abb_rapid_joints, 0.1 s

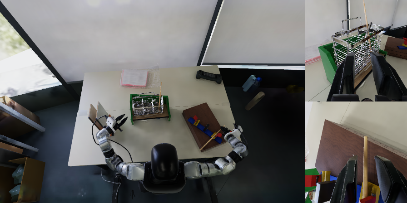R joints -9 -66 -41 42 94 74 -7, 269 -412 105, 76 4 -65, -53 -54 -65, 21. L joints -25 44 37 -7 -28 47 -72, 317 215 248, 68 -73 -1, -73 -68 2, 21. Camera -99 42 1175, 49 0 -87, -3 -100 -2
T_ROB_R: MoveAbsJ [-8.9,-66.0,-41.0,41.7,93.9,74.2,-7.3], vmax, fine, tool0;
T_ROB_R: g_MoveTo 21.3;
T_ROB_L: MoveAbsJ [-25.4,44.4,37.3,-6.8,-28.4,47.1,-71.7], vmax, fine, tool0;
T_ROB_L: g_MoveTo 20.9;

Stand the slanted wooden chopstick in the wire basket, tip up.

T_ROB_R: MoveAbsJ [-9.9,-65.6,-39.4,42.0,92.3,73.0,-5.7], vmax, fine, tool0;
T_ROB_R: g_MoveTo 18.6;
T_ROB_L: g_MoveTo 21.6;
